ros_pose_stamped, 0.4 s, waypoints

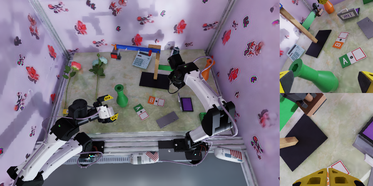R 328 -231 191, 40 -10 -91, -76 -58 -28, 0. L 151 121 240, 51 -78 -37, -80 -27 -54, 79. Camera -188 -22 942, 51 1 -86, -2 -100 -2
right_pose: {position: {x: 0.3276, y: -0.2310, z: 0.1909}, orientation: {x: -0.865, y: 0.455, z: -0.206, w: 0.053}}
right_gripper: {position: 0.0000}
left_pose: {position: {x: 0.1514, y: 0.1208, z: 0.2403}, orientation: {x: 0.574, y: -0.596, z: 0.552, w: 0.104}}
left_gripper: {position: 0.0794}

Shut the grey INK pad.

right_pose: {position: {x: 0.2770, y: -0.2237, z: 0.1302}, orientation: {x: -0.745, y: 0.643, z: -0.169, w: 0.046}}
left_pose: {position: {x: 0.1512, y: 0.1208, z: 0.2402}, orientation: {x: 0.574, y: -0.596, z: 0.552, w: 0.104}}
left_gripper: {position: 0.0796}
